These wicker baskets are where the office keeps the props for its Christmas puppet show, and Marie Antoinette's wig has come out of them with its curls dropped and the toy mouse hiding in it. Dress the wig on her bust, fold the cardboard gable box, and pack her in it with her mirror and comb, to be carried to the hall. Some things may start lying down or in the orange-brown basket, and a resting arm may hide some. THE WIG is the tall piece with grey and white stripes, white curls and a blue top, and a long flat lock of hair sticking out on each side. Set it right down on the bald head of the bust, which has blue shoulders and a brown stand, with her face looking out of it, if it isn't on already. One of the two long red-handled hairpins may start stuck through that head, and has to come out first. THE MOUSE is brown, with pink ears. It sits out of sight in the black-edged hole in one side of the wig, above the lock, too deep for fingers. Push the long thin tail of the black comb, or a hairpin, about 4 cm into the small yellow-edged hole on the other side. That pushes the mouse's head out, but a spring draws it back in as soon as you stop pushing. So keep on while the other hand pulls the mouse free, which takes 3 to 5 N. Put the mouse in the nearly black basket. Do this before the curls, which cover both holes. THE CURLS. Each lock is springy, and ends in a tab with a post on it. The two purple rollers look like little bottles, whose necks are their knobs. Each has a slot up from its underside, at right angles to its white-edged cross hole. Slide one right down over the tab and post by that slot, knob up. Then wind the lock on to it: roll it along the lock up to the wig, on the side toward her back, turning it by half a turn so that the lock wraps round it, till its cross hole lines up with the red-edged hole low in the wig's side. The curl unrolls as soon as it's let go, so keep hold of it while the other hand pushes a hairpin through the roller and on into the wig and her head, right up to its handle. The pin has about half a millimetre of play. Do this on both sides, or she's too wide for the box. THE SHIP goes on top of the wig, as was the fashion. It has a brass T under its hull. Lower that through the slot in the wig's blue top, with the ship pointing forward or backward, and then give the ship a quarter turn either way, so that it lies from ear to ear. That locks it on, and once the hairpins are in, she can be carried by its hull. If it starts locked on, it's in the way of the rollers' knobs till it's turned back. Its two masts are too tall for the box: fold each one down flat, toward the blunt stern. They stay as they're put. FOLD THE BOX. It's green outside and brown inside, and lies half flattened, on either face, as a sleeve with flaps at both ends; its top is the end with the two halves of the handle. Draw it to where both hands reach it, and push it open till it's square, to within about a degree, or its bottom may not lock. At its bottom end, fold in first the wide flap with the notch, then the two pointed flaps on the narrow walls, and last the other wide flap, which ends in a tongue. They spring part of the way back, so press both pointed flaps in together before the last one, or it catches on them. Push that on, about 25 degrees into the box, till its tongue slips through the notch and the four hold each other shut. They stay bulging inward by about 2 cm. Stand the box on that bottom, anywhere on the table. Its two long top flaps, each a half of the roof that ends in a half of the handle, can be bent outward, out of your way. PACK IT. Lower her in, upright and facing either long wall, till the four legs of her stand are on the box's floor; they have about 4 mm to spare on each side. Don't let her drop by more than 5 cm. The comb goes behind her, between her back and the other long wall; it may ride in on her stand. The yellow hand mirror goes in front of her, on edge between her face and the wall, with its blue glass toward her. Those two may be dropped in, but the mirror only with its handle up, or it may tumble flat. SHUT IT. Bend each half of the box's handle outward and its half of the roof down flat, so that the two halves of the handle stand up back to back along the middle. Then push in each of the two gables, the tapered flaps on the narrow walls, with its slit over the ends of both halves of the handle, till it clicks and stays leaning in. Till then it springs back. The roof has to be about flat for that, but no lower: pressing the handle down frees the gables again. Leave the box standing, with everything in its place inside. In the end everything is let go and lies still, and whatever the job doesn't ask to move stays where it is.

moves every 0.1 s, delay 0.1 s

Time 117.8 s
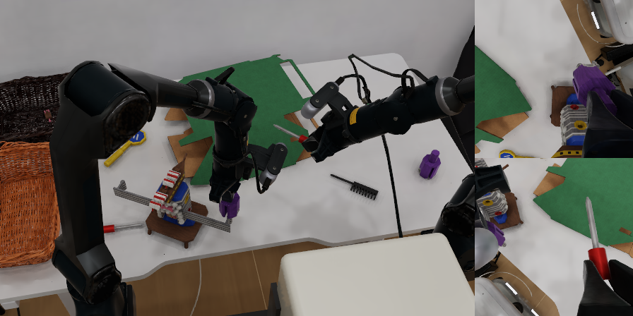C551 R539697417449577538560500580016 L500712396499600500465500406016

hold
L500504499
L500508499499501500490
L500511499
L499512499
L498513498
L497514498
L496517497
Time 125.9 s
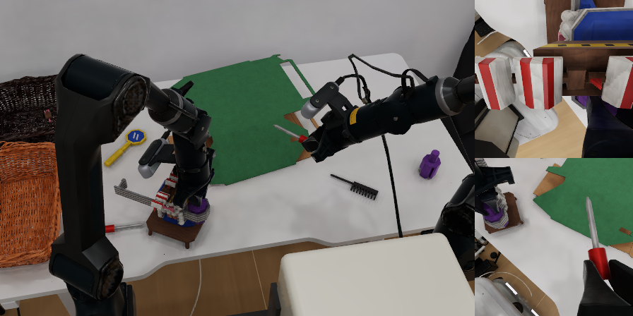C551 R539697417449577538560500580016 L482727402500600497539502592017

L499502501
L499502501
L500502501
L500502501
L500502501
L499502501
R493511493499498499490 L499502501
R486523487498496499490 L500502501
R480532482496494499490 L500502501
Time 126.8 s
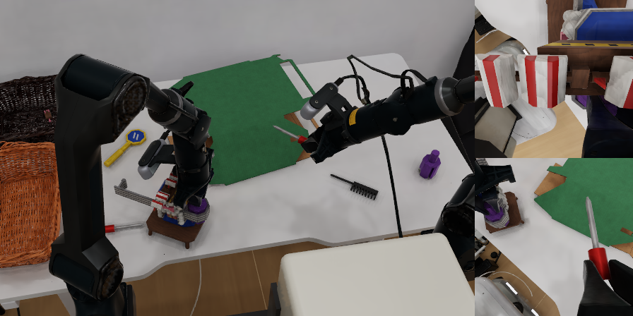C551 R538698416449578537558500581016 L482727402500600497538502593017

R484526485497496499490 L500502501
R483526485497497500490 L499502501
R481529484498496500490 L499502501
R479534481498495499490 L500502501
R484526486498497499490 L500502501
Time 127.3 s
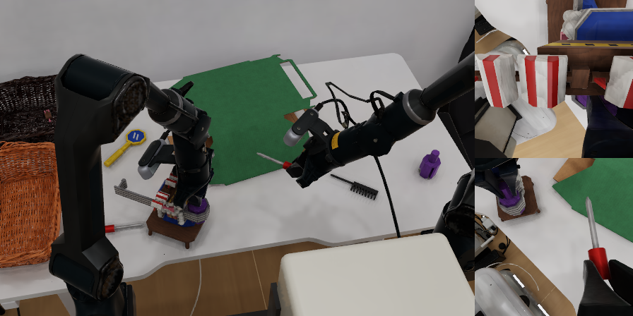C551 R531710409448580530552502585016 L482727402500600497538502593017

R484526486499497499490 L499502501
R481528485499497500490 L499502501
R477532482499496501490 L500502501
R481522489 L500502501
R479521489501498502490 L500502501
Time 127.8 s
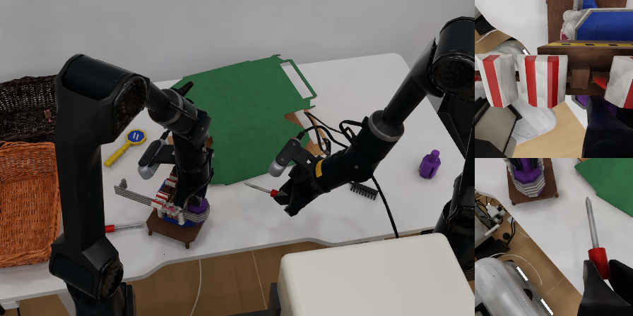C551 R525722401448582525547503588016 L482727402500600497538502593017

R476524487502496502490 L499502501
R475528484502496502490 L499502501
R480521489502497502490 L499502501
R483517491502498503490 L500502501
R484515493502499503490 L500502501
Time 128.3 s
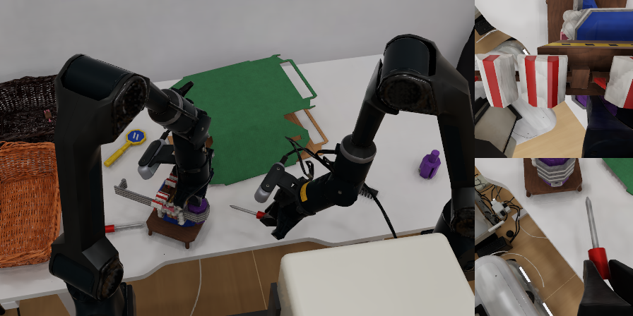C551 R518732396446581523541502591016 L482727402500600497538502593017

R485515493502499503490 L500502501
R487513494502499503490 L499502501
R489511495 L499502501
R490509496 L500502501
R491507497 L500502501
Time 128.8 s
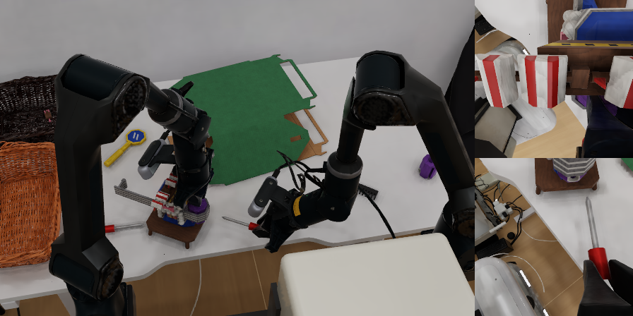C551 R514737393444580523538500592016 L482727402500600497538502593017

R491507498501500502490 L500502501
R491507498 L499502501
R492507497 L499502501
R494505498 L499502501
R495503499 L500502501
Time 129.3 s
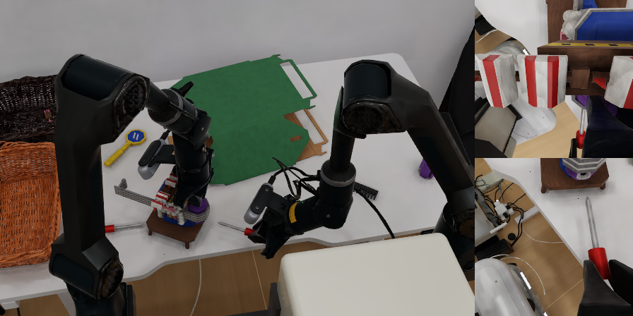C551 R512740391443579523537500593016 L482727402500600497538502593017

R496501501 L500502501
R496501501 L500502501
R496501501 L499502501
R496501501 L499502501
R497501501 L499502501
R497501501 L500502501
R497501501 L500502501
R497501501 L500502501
R497501501 L500502501
R497501501 L499502501
R498500500 L499502501
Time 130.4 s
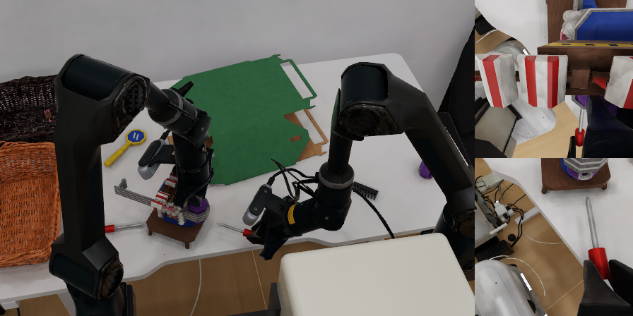C551 R512741391443579523538500593016 L482727402500600497538502593017

L499502501
L500502501
L500502501
R497498501 L500501501
R495496502501499501490 L499500501
R493494502
R493494503
R495494503
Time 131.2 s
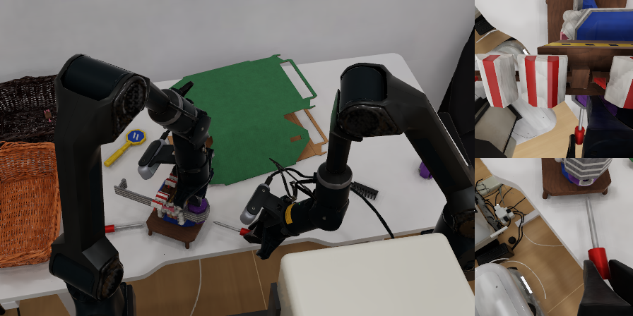C551 R510740392442578524538500592016 L482727402500600498538502593017

R496494503
R496494503501499499490
R496494503
R498496503
R500497503
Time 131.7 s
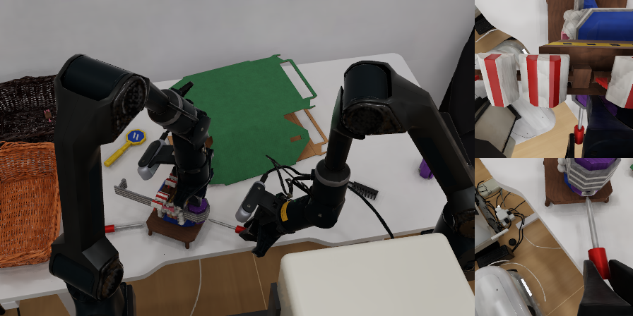C551 R508739392441577524537500593016 L482727402500600498537502593017

R501498502
R500498502
R500498502
R501498502
R501498502
R501498501
R501498501
R501498502
R501498502
R501498502
R501498502
R501498502
R501498501
R501498501
R501498502
R501498502
R501498502
R501498502
R501498502
R501498502
R501498502
R501498502
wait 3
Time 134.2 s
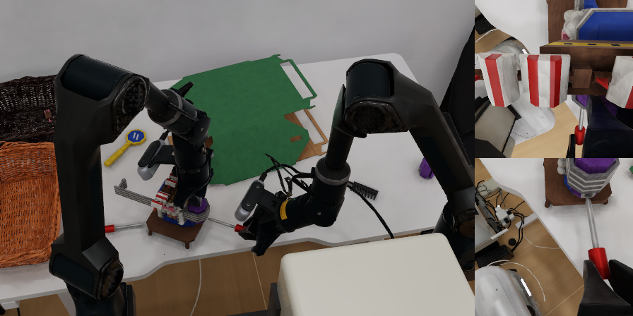C551 R508738392441577524537499593016 L482727402500600498537502593017

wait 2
R498500500
R497500501
R496500502
R495500502
R495500502
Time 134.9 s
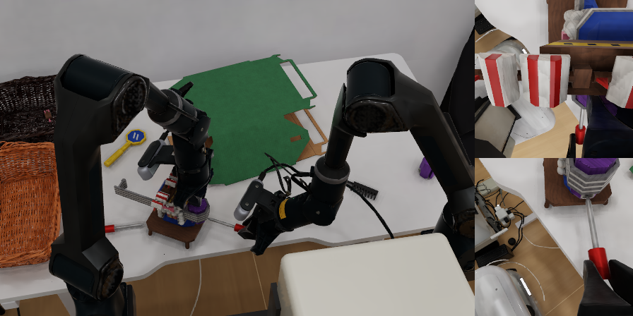C551 R507738393442578524537499593016 L482727402500600498537502593017

R495500502501500499490
R495500502
R495501503
R495500503
R495500502
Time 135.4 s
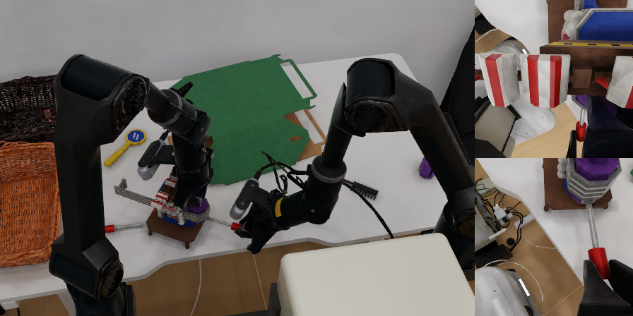C551 R505738393442578524537498593016 L482727402500600498537502593017

R494500502
R494500503
R494500502
R495500502
R496500502
